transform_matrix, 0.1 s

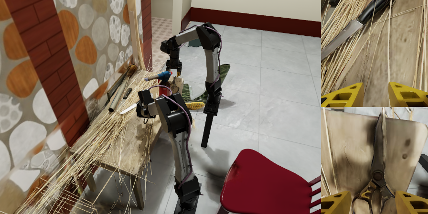R 292 -462 472, 0 1 -100, -99 -14 -1, 44. L 345 -62 474, 43 -57 -70, -89 -40 -22, 24. Camera -30 757 1324, 24 -70 -67, -95 -32 0
right matrix: 0.140 -0.990 0.005 0.292 -0.990 -0.140 0.008 -0.462 -0.008 -0.006 -1.000 0.472; gripper: 0.044
left matrix: 0.153 -0.888 0.434 0.345 -0.714 -0.403 -0.573 -0.062 0.683 -0.222 -0.695 0.474; gripper: 0.024

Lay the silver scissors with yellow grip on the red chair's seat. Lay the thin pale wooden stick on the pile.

right matrix: 0.142 -0.990 -0.010 0.290 -0.990 -0.142 0.015 -0.460 -0.016 0.008 -1.000 0.472
left matrix: 0.139 -0.893 0.428 0.342 -0.712 -0.390 -0.584 -0.065 0.689 -0.223 -0.690 0.472
